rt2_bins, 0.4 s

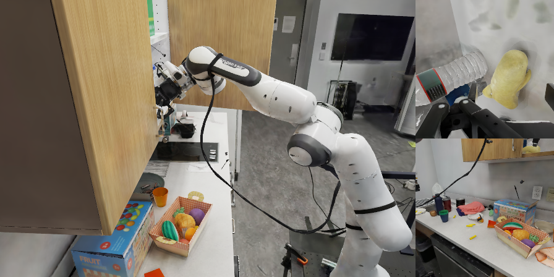R 809 -87 585, 69 45 -56, -62 -2 -78, 80. Camera 360 767 925, 20 -88 -43, -97 -22 0

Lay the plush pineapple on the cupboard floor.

0 55 93 120 144 146 83 1
